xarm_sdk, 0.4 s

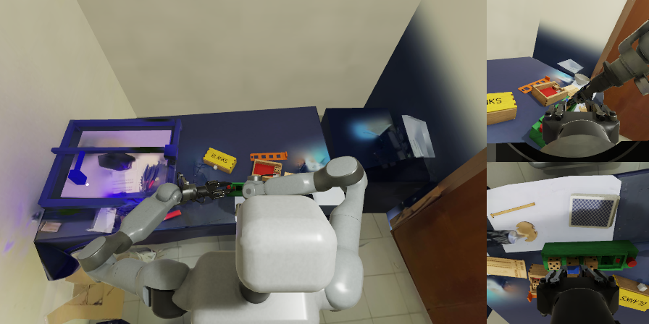R 512 -30 69, 47 -6 -88, 5 100 -4, 28. L 473 81 158, 30 -90 -31, -85 -40 35, 45. Camera -87 24 1347, 50 0 -86, -1 -100 -1
right.set_servo_cartesian([512.2, -29.8, 68.8, -177.4, 27.9, 178.2])
right.set_gripper_position(262)
left.set_servo_cartesian([472.8, 81.1, 157.8, 131.3, -62.2, -19.3])
left.set_gripper_position(426)

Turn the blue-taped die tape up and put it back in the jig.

right.set_servo_cartesian([508.3, -31.2, 64.2, -177.4, 27.3, 178.2])
right.set_gripper_position(386)
left.set_servo_cartesian([472.9, 81.1, 157.8, 131.3, -62.2, -19.4])
left.set_gripper_position(431)
